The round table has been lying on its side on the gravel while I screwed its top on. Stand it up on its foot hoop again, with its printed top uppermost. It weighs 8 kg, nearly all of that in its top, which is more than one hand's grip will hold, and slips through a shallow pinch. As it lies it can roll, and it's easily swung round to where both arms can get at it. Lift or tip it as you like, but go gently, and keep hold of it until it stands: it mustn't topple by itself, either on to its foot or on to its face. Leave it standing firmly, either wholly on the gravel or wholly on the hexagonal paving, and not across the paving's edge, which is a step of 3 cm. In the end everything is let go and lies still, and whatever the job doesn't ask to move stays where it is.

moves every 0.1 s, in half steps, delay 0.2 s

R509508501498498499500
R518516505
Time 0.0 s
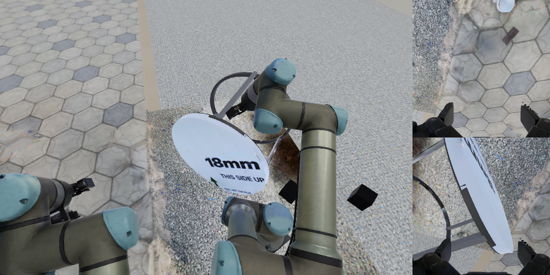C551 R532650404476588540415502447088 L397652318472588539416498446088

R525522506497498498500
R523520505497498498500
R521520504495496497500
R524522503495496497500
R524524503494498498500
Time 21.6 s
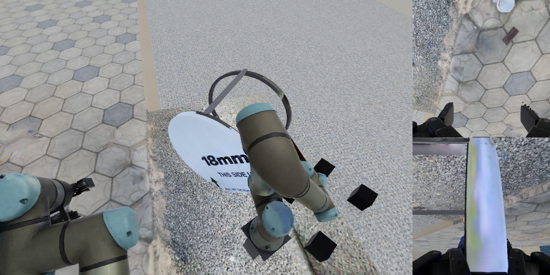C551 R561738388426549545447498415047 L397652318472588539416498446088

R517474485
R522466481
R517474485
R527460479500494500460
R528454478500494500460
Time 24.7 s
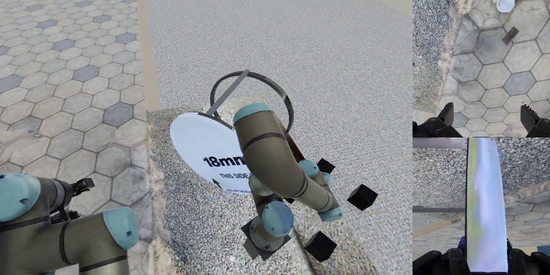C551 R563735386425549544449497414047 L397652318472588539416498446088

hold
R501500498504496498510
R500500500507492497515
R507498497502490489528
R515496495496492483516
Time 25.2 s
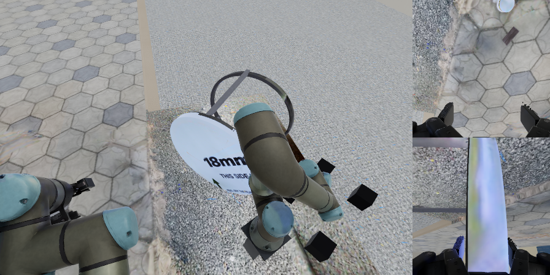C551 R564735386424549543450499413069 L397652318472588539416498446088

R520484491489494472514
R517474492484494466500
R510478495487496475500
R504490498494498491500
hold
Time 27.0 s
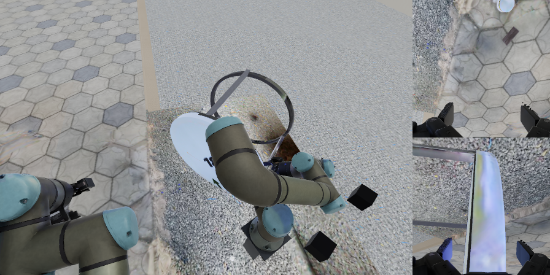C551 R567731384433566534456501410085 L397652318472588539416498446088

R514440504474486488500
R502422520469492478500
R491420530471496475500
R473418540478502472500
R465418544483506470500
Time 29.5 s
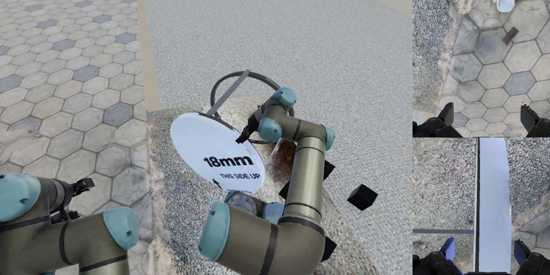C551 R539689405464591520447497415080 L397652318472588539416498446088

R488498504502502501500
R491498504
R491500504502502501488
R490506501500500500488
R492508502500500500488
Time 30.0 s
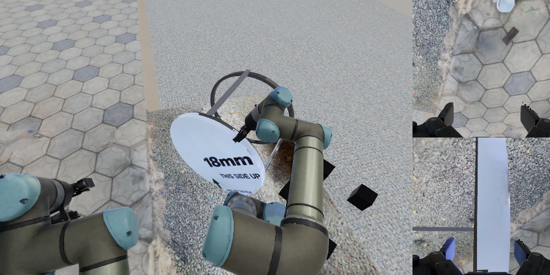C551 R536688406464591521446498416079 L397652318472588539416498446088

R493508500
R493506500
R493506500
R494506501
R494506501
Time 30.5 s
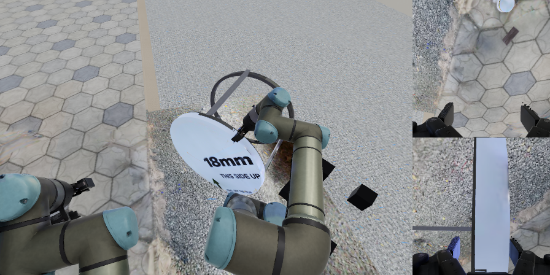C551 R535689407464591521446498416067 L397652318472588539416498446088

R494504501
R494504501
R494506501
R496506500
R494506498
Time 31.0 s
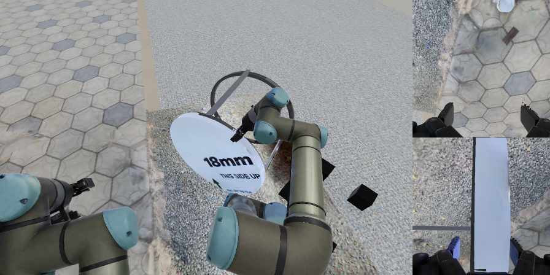C551 R534690407464591521446498416067 L397652318472588539416498446088

R496504500502502501500
R494504501
R494504501
R496504500
R497504498
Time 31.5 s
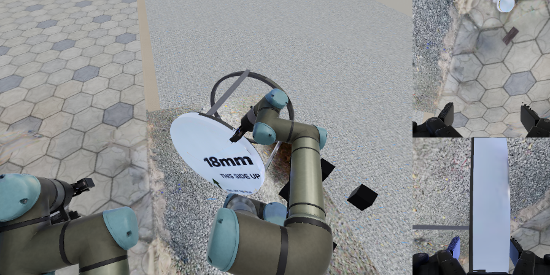C551 R533690407464591522445499416067 L397652318472588539416498446088

hold
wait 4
R498502499500500500493
R498502499501500498493
R497504498501500498494
R497504498
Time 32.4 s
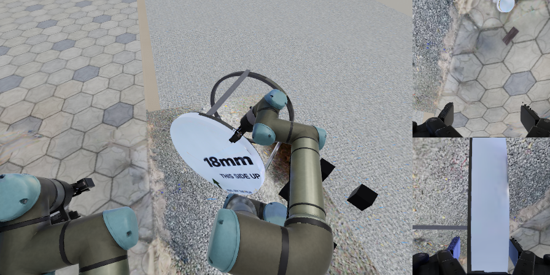C551 R532691407464591522445499416060 L397652318472588539416498446088

R498502499
R498502499501500498494
R498502499503500499494
R497502498503500499494
R498502499500500500495
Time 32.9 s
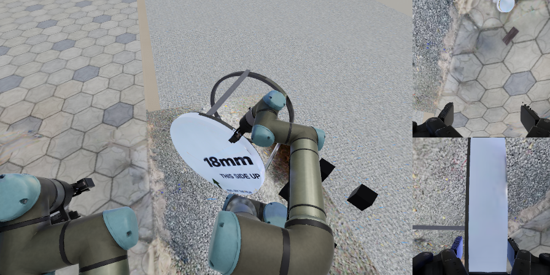C551 R532692407465591523445501416055 L397652318472588539416498446088

hold
R500500500500500500492
hold
R500498500500500500460
R500500500500498500460
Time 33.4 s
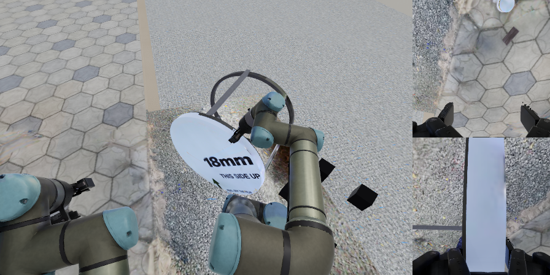C551 R532692407465591524445501416047 L397652318472588539416498446088

R500500500500500500460
R500500500500500500460
hold
hold
hold
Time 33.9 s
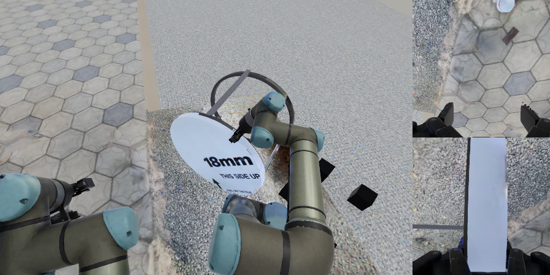C551 R532692407465591524445501416047 L397652318472588539416498446088

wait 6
R497500501
hold
R496500502
R494500501
R492500505
R492500505498498499490
R490500505
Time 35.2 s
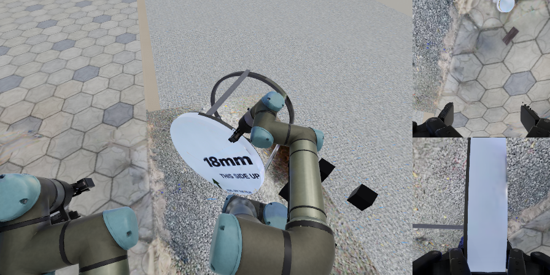C551 R531692407466591524445501416047 L397652318472588539416498446088

R490500505497500498490
R490498505
R490498505497500498490
R490498505
R489498507497500498490
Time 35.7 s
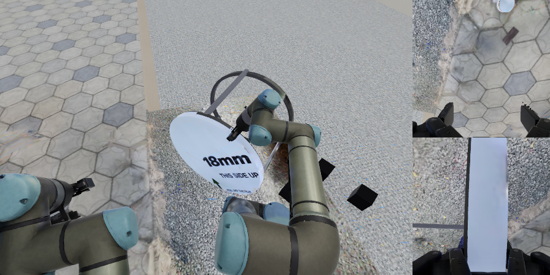C551 R529691408467592523445501416047 L397652318472588539416498446088

R489500507
R489500507498500496490
R490500505
R490500505
R490498505
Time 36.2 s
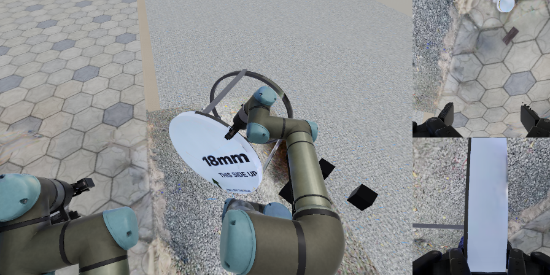C551 R526691410469593522445501416047 L397652318472588539416498446088

R489498507497500498490
R490498505
R489500507
R490500505498500499490
R487500506
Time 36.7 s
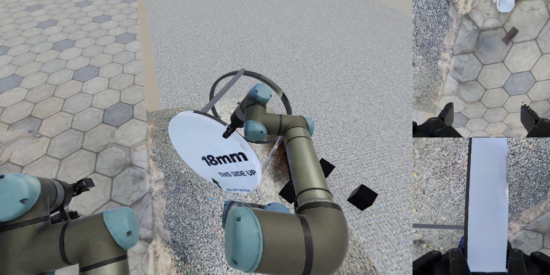C551 R524690411470593521445501416047 L397652318472588539416498446088

R488500504497500498490
R487500506
R490500505497500498490
R490500505
R490500505498500496490
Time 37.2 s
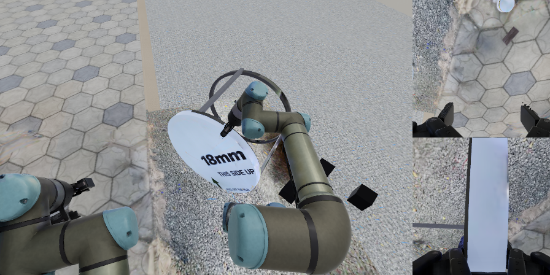C551 R521690413471594520445501416047 L397652318472588539416498446088

R489500507
R489500507
R490500505497498498490
R488500504
R488500504
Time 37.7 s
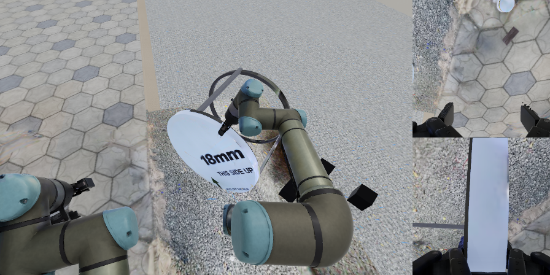C551 R519689415473595519445501416047 L397652318472588539416498446088

R488500504498500499490
R489500507
R489500507497500498490
R489500507
R488500504498500496490
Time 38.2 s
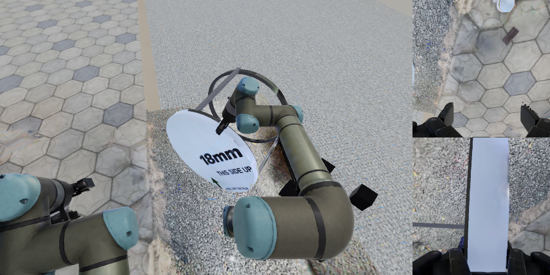C551 R517689416474595518446501416047 L397652318472588539416498446088

R488500504
R490500505
R491500506497500498490
R490500505
R487500506
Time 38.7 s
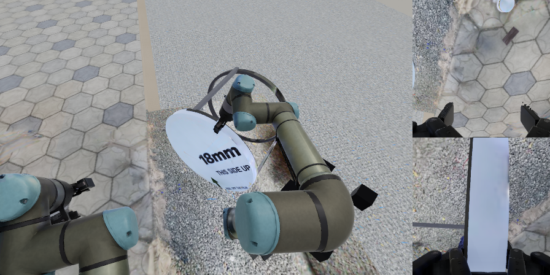C551 R515689418477596517445501416047 L397652318472588539416498446088

R487500506
R487500506497500498490
R490500505
R490502505
R492502502
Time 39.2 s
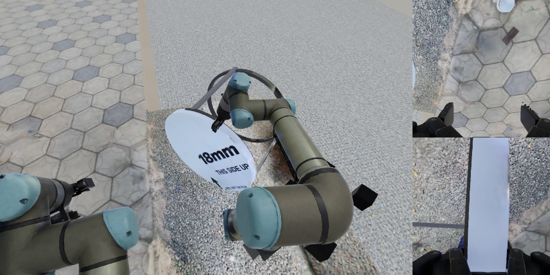C551 R512689419478596515445501416047 L397652318472588539416498446088

R492502502498500499490
R492502502
R492502502
R494502501
R494502501498498499490
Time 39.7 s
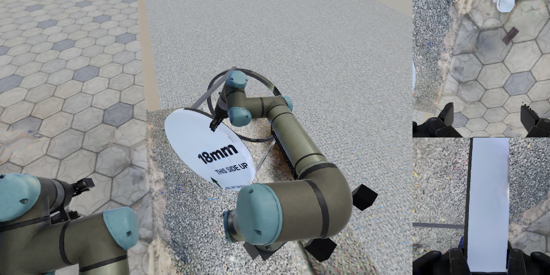C551 R511688420479597515445501416047 L397652318472588539416498446088

R494502501
R493502500
R493502500
R494502501498500499490
R494502501
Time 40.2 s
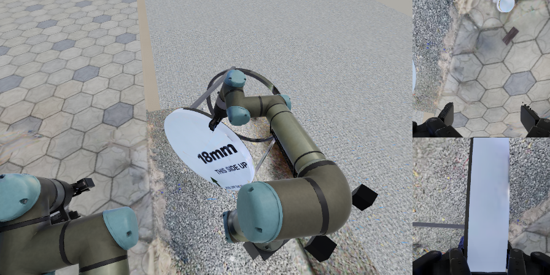C551 R510688421479597515446501416047 L397652318472588539416498446088

R494502501
R494500501
R494500501497500498490
R496502500
R494502501
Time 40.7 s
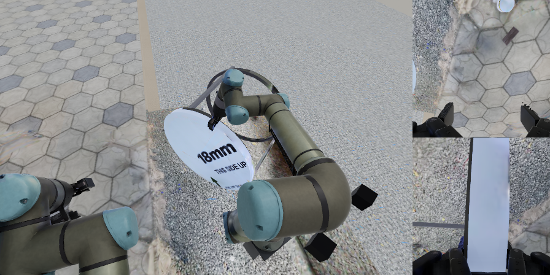C551 R509688422480597514445501416047 L397652318472588539416498446088

R496502500
R494502501
R496502500
R496502500
hold
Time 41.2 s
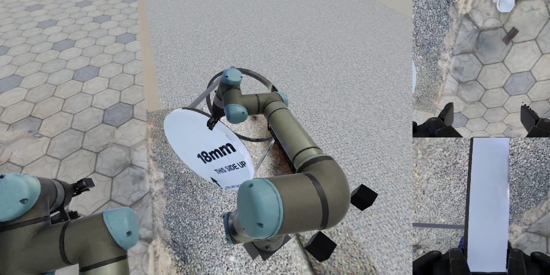C551 R508688422481597514445501416047 L397652318472588539416498446088

hold
hold
R500500500
hold
R502498501
R502498501
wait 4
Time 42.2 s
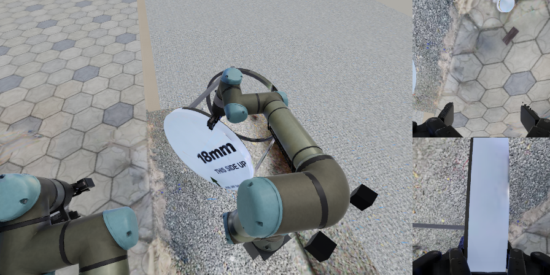C551 R509688422481597513445501416047 L397652318472588539416498446088

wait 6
R496498502
R495500504
R492500505
R492502505
R490502505499500497490
R489502507
R486500508
R486500508497500498490
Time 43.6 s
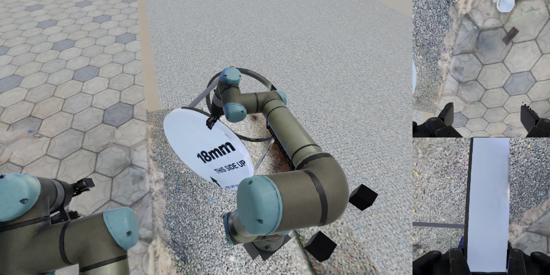C551 R507688423482597514445502416047 L397652318472588539416498446088

R485500509
R485500509495500497490
R486500508
R484500507498500496490
R484500507
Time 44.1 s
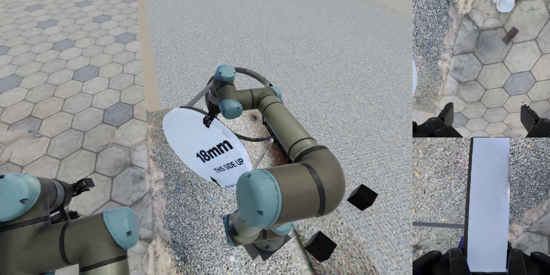C551 R504688426484598512445501416047 L397652318472588539416498446088

R485500509498500496490
R486500510
R485498509495500497490
R485498509
R485498509497500498490
